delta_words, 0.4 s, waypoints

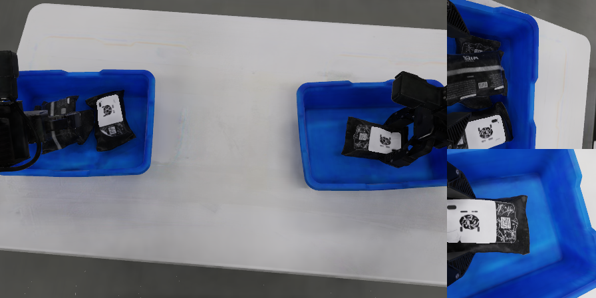R 340 830 321, -35 94 3, 24 5 97, 66. L -353 787 361, -4 86 51, 100 1 8, 94. Camera 883, 0 94 35, 100 0 0

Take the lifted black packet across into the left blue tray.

R left 62 up 74 near 1 tipaway 7 ccw 12 close 15 L right 60 up 62 near 29 tipaway 7 cw 21 tipleft 3 open 9
